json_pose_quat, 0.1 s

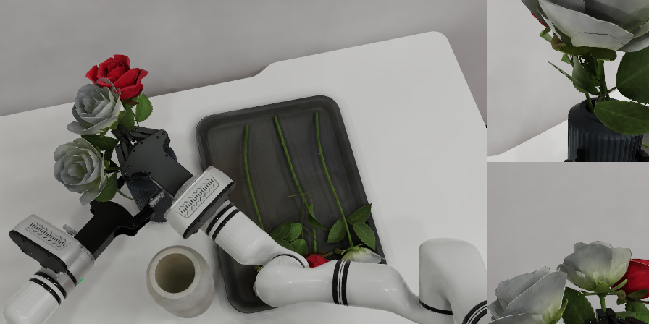R 484 138 285, 81 58 2, 58 -81 6, 4. L 430 149 157, 68 -65 -34, -69 -72 0, 60. Camera 97 39 1039, 37 -9 -93, -23 -97 0
{"right": {"position": [0.484, 0.138, 0.285], "rotation": [0.198, -0.660, -0.232, -0.687], "gripper": 0.004}, "left": {"position": [0.430, 0.149, 0.157], "rotation": [0.215, 0.760, -0.307, 0.532], "gripper": 0.060}}

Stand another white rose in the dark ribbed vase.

{"right": {"rotation": [0.197, -0.659, -0.232, -0.688], "gripper": 0.000}, "left": {"rotation": [0.215, 0.759, -0.307, 0.532]}}
